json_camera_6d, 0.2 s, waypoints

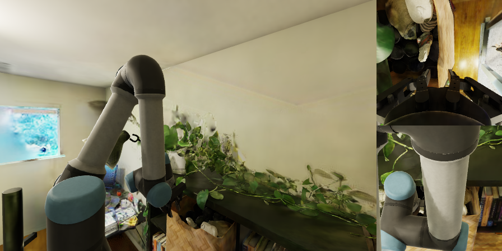R -69 413 728, 18 95 27, -68 32 -66, 40. Camera 413, 3 -100 -5
{"arm": {"position": [-0.069, 0.413, 0.728], "rotation": [0.708, 0.059, -0.704, -0.682, 0.318, -0.659], "gripper": 0.040}}

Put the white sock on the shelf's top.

{"arm": {"position": [-0.049, 0.364, 0.720], "rotation": [0.611, 0.090, -0.787, -0.780, 0.240, -0.578], "gripper": 0.080}}
